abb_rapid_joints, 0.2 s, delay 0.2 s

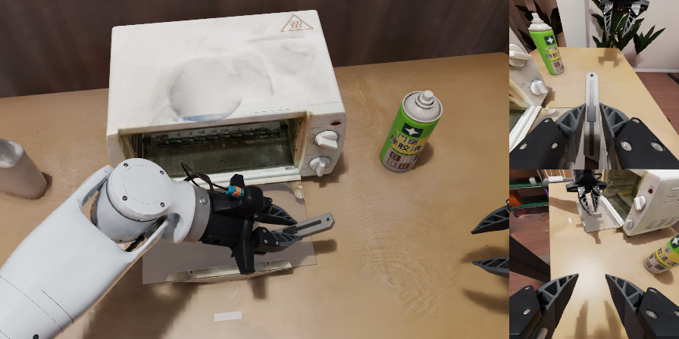R joints -14 -3 -6 -91 45 2 60, 378 -320 141, 20 64 -74, 96 -30 0, 44. L joints 42 -62 -25 -72 -30 12 -52, 451 -65 93, 0 -84 -54, -100 -2 2, 23. Camera 176 18 745, 51 -6 -86, -11 -99 0
T_ROB_R: MoveAbsJ [-14.5,-3.4,-6.2,-91.3,44.9,1.8,59.7], vmax, fine, tool0;
T_ROB_R: g_MoveTo 44.0;
T_ROB_L: MoveAbsJ [41.9,-61.9,-25.3,-71.8,-29.9,12.2,-52.4], vmax, fine, tool0;
T_ROB_L: g_MoveTo 22.9;

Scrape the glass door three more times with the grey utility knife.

T_ROB_R: g_MoveTo 44.4;
T_ROB_L: MoveAbsJ [42.9,-57.4,-26.1,-72.8,-30.7,9.6,-54.8], vmax, fine, tool0;
T_ROB_L: g_MoveTo 0.0;
